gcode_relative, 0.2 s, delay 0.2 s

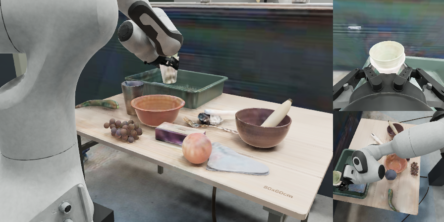R 832 247 97, 86 -1 -51, 0 -100 2, 78. Camera -266 -377 363, 81 47 -35, 50 -87 0

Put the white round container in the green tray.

G91 G1 X-0.3 Y0.0 Z-3.9 A0.0 B0.0 C0.2 S79.0
